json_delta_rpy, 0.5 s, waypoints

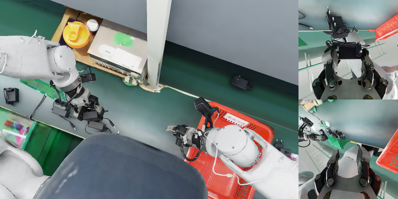R 249 -81 214, -2 60 -80, -19 -79 -59, 54. L 215 217 160, -41 -48 -78, 40 -86 32, 65. Camera 192 -13 1002, 17 6 -98, 34 -94 0

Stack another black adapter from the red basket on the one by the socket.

{"right": {"position": {"x": 33.9, "y": -150.2, "z": -17.5}, "rotation": {"roll": -28.4, "pitch": 5.0, "yaw": -21.2}, "grip": 0.43}, "left": {"position": {"x": -20.2, "y": 141.8, "z": -46.6}, "rotation": {"roll": 16.3, "pitch": 2.2, "yaw": -20.7}, "grip": 0.20}}
